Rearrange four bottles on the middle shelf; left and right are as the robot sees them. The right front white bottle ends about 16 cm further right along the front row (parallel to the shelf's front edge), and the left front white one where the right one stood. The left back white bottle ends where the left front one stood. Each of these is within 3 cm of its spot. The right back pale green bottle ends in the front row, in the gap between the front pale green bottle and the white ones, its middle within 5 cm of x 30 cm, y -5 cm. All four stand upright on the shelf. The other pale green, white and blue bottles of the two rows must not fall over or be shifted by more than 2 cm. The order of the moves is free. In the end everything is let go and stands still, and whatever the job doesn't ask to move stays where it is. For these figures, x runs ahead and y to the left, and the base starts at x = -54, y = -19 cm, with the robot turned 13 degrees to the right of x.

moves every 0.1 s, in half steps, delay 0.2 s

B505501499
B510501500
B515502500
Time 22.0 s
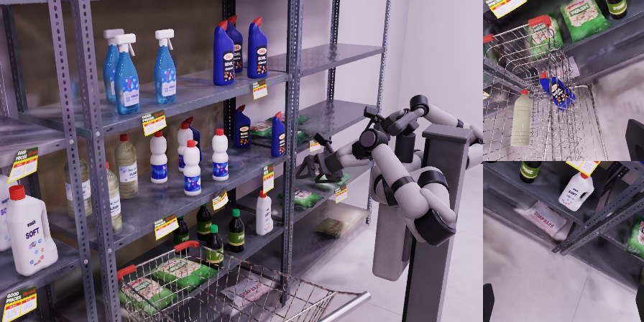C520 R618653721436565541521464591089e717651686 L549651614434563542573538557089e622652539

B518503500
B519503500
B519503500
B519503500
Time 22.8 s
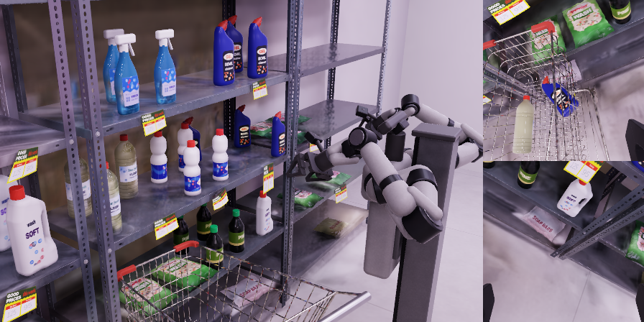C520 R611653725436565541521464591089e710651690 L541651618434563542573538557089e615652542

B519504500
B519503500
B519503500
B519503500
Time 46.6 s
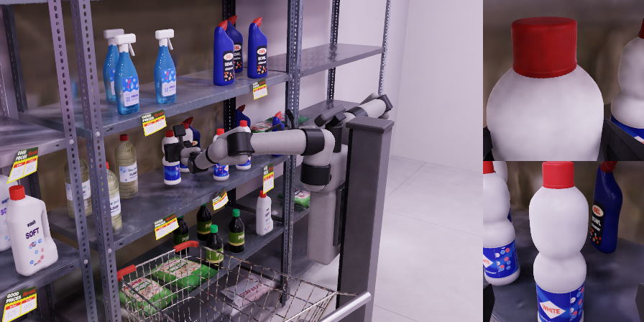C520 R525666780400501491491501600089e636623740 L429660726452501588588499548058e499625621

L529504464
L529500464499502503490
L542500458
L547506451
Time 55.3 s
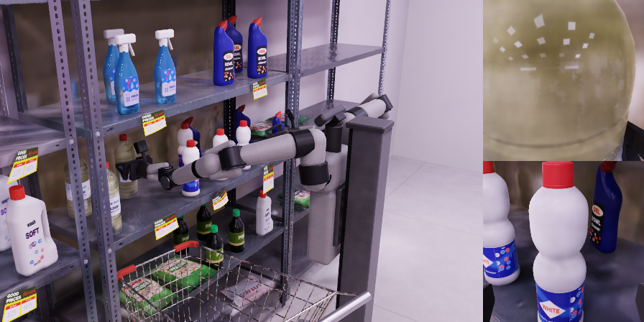C520 R526666780400501491491501600089e636623740 L388669700423498564564501577079e492639628

L499512496499500498460
L498486497
L501460497
L499466496
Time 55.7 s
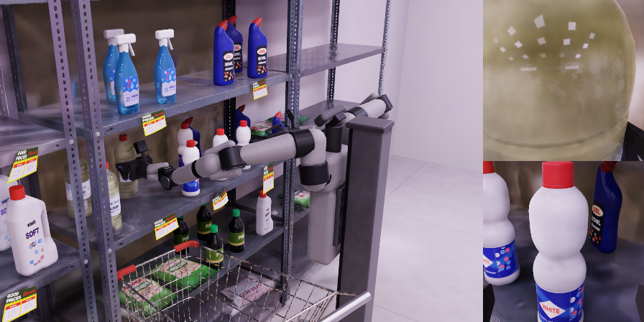C520 R526666780400501491491501600089e636623740 L387669700423498564564500577078e492639628

L497472492
L498476497
L497476495
L497474495
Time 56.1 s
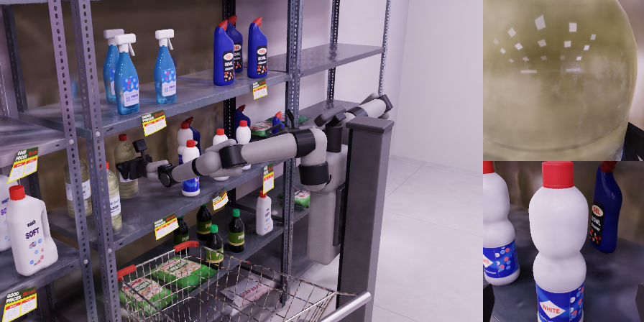C520 R526666780400501491491501600089e636623740 L388669700423502564564500577078e493637627

L497474495
L498476497
L498478501
L498478501
L498480501
L497482499
L498486501
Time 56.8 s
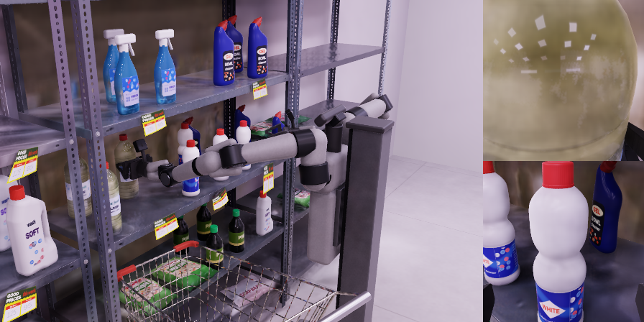C520 R526666780400501491491501600089e636623740 L388669700423502564564500577078e493637627

L497490499
L497492499
L499494498
hold
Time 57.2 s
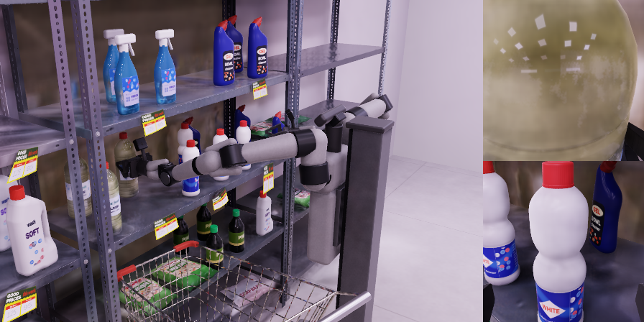C520 R526666780400501491491501600089e636623740 L388667700423501564564500577078e493636627

hold
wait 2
L526500485
L550500467499502498490
L531500468
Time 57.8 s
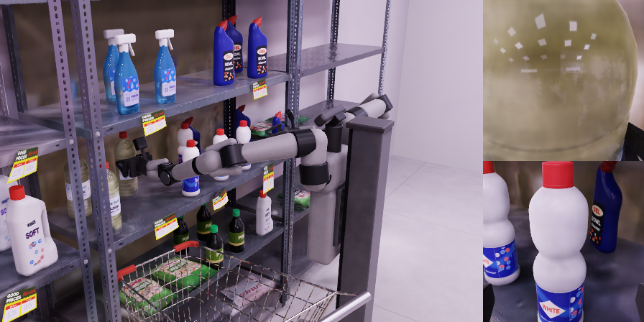C520 R526666780400501491491501600089e636623740 L389666700423500564564500577078e493636626

L527498465498500501490
L541496454
L555500449498502501490
L559502454
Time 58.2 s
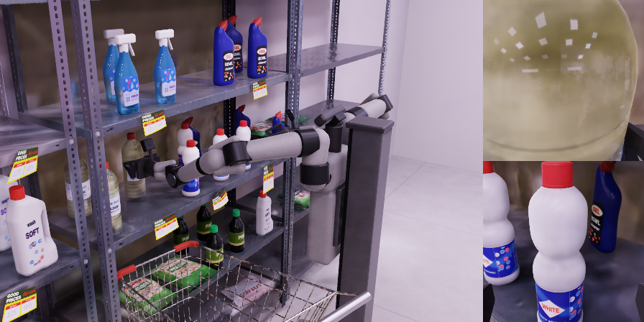C520 R526666780400501491491501600089e636623739 L397666695425500566566500575078e496631618

L559500454498504501490
L554494450
L554496450500502500490
L554500455
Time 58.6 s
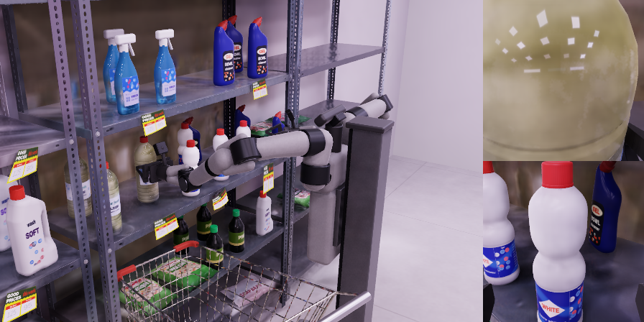C520 R526666780400501491491501600089e636623739 L411667687427501569569499573078e503626607

L550502460498504501490
L533502474
L525506479
L525510484
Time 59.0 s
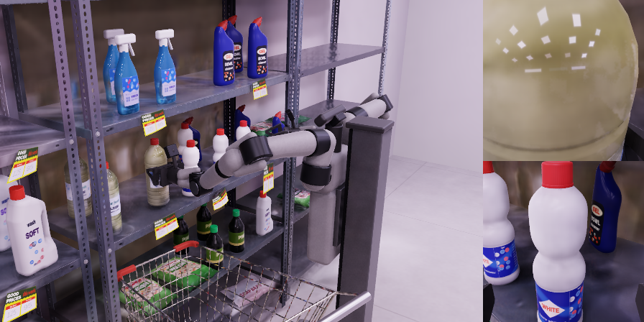C520 R526666780400501491491501600089e636623739 L421666679428501570570499572078e510622599

L524516482499502498490
L522518486
L513518494
L505518497
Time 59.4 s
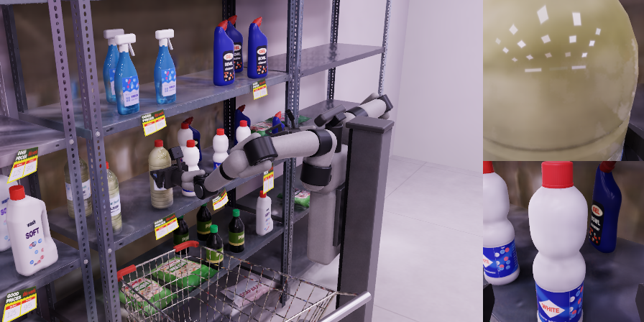C520 R526666780400501491491501600089e636623739 L425667675429501570570499571078e513622596

L502522499
L502530499
L502532499
L503528501
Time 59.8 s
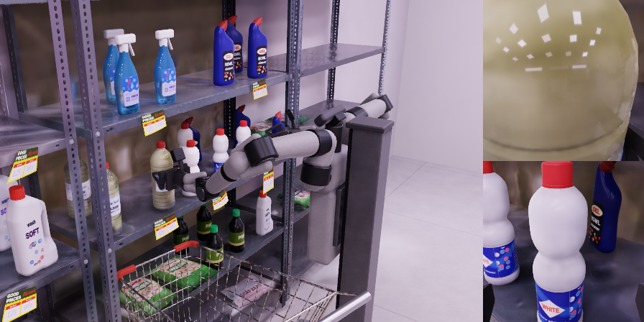C520 R526666780400501491491501600089e636623739 L426668675429500571571499571078e513622595

L503524501496500498514
L503524501496502498513
L503524501496502498512
L505546497492500491500
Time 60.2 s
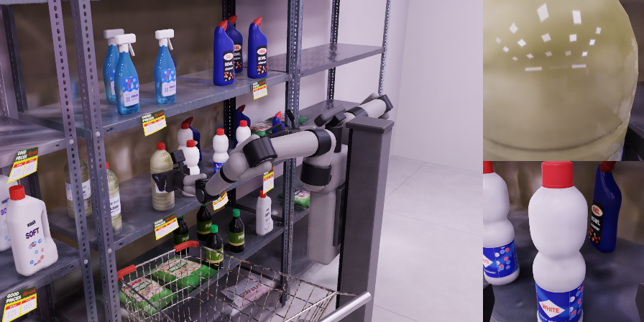C520 R526666780400501491491501600089e636623739 L426667675429497570570500571083e512623596

L508558497490500488500
L506544498492500491500
L503530498496500493500
L502514499
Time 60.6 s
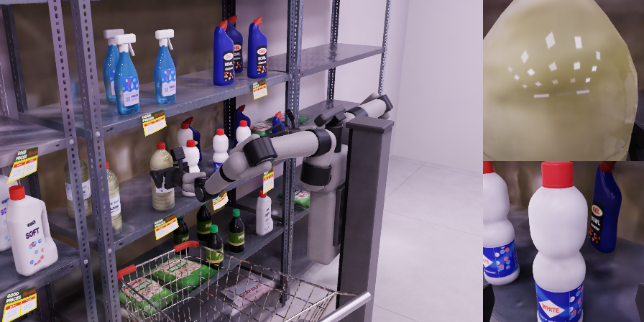C520 R526666780400501491491501600089e636623739 L426667675429497571571500571089e512623596

L502508499
L502504499
L501504497
hold
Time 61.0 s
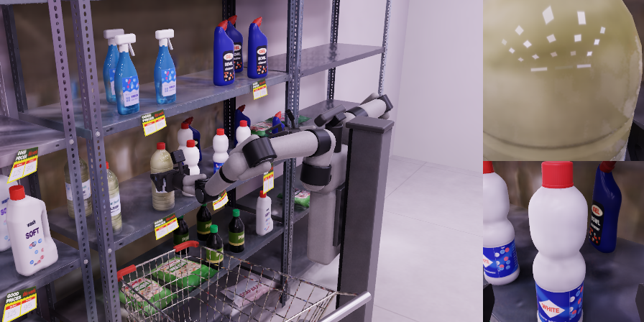C520 R526666780400501491491501600089e636623739 L426669675429499571571500571089e512623596

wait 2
L522502479
L542500458
L535496458
L531480460
L540482462
L540490459
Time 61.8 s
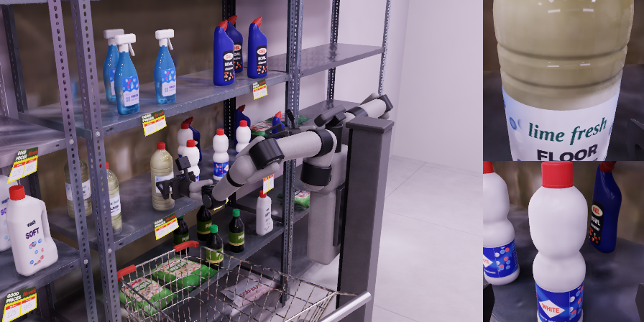C520 R526666780400501491491501600089e636623739 L433673667429503570570500571089e518622590

L530486466e540510459
L519482485503502505500e525512469
L511494481
L517510479
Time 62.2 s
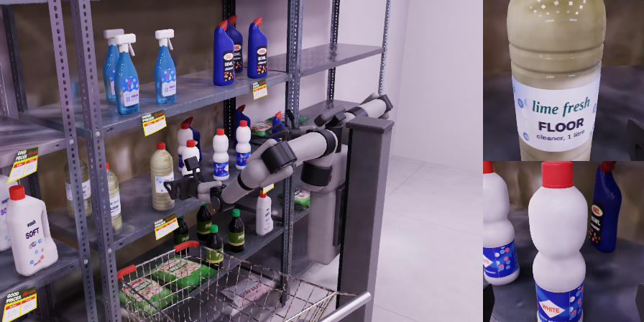C520 R526666780400501491491501600089e636623739 L440669661429499570570500571089e525622584

L517500479
L517496489
L513492491
L512494492
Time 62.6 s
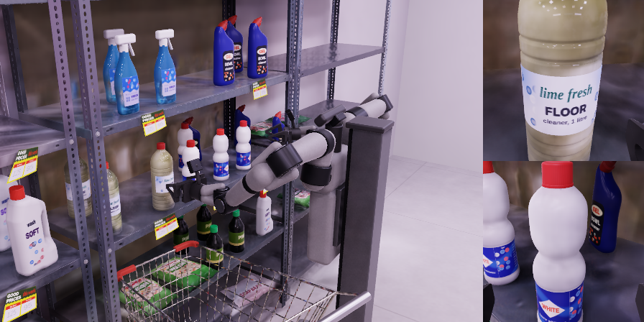C520 R526666780400501491491501600089e636623739 L442671657428500570570500572089e529623581

L512494492
L512494492
L509494496
L504494499
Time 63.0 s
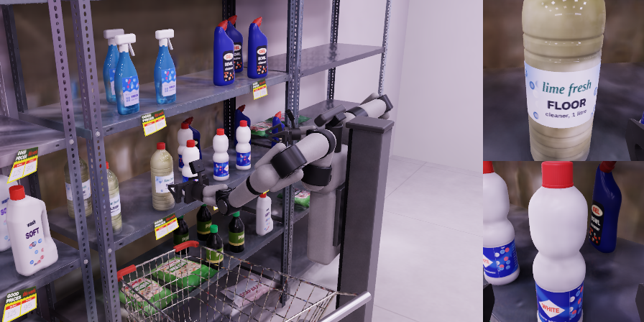C520 R526666780400501491491501600089e636623739 L444671655428500570570500572089e532623579

L504496502
L505496504
L504496502
L502496503
hold
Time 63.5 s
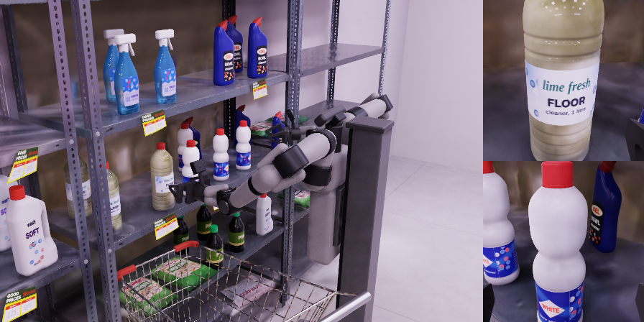C520 R526666780400501491491501600089e636623739 L445671655428500570570500572089e533623579

hold
hold
hold
hold
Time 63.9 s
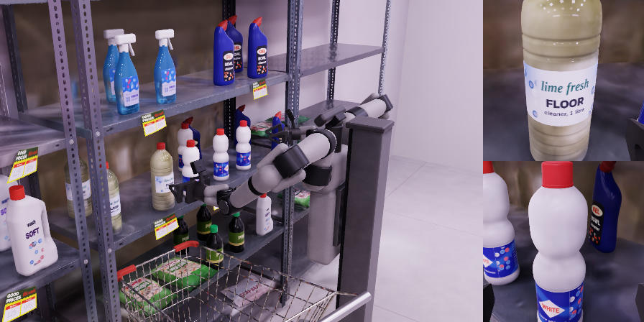C520 R526666780400501491491501600089e636623739 L445671655429500570570500571089e533623579

hold
hold
hold
hold
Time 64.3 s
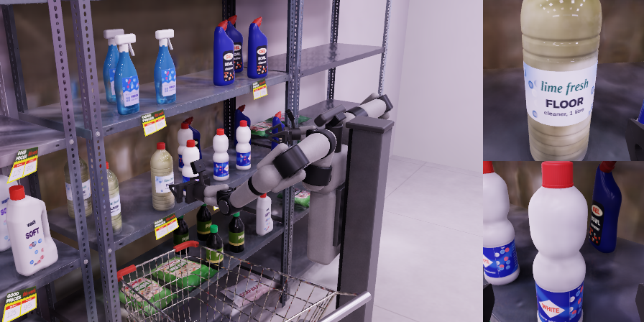C520 R526666780400501491491501600089e636623739 L445671655429500570570500571089e533623579

hold
hold
hold
hold
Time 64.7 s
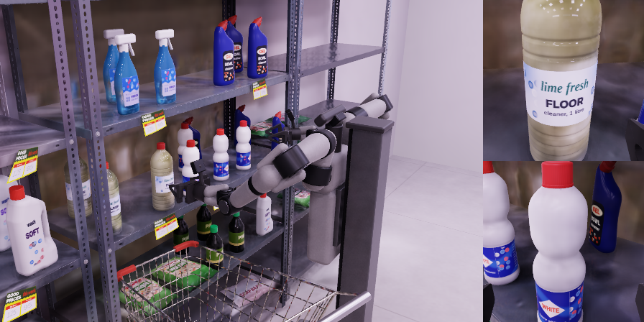C520 R526666780400501491491501600089e636623739 L445671655429500570570500571089e533623579

done
